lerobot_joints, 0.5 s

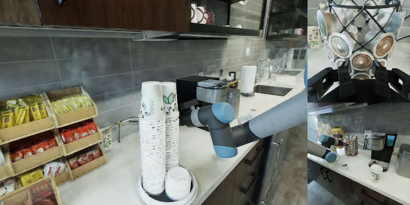R joints -192 -69 115 -199 -75 -8, 711 54 175, 89 8 -44, 9 -100 0, 42. Camera 164 510 516, 81 -51 -31, -55 -83 -6
{"j1.pos": -191.8, "j2.pos": -68.6, "j3.pos": 114.5, "j4.pos": -198.8, "j5.pos": -74.7, "j6.pos": -7.8, "grip.pos": 50}

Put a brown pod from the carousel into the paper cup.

{"j1.pos": -191.9, "j2.pos": -68.9, "j3.pos": 114.5, "j4.pos": -198.4, "j5.pos": -74.7, "j6.pos": -7.8, "grip.pos": 35}
